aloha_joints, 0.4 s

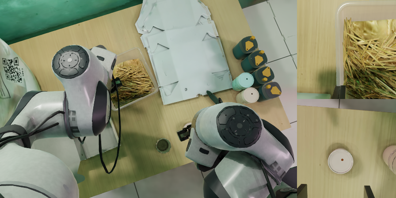R joints 24 -16 11 -164 3 151 -155, 303 -115 128, 3 0 -100, -10 99 0, 70. L joints -32 14 12 -134 -8 147 -23, 485 125 91, 0 -3 -100, 15 -99 3, 2. Camera 316 32 869, 15 -4 -99, -28 -96 0
[-0.563, 0.238, 0.204, -2.341, -0.139, 2.561, -0.402, 0.03, 0.416, -0.276, 0.184, -2.866, 0.049, 2.633, -2.698, 0.79]

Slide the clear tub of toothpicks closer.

[-0.582, 0.225, 0.214, -2.372, -0.091, 2.572, -0.438, 0.25, 0.416, -0.276, 0.184, -2.866, 0.049, 2.633, -2.698, 0.79]
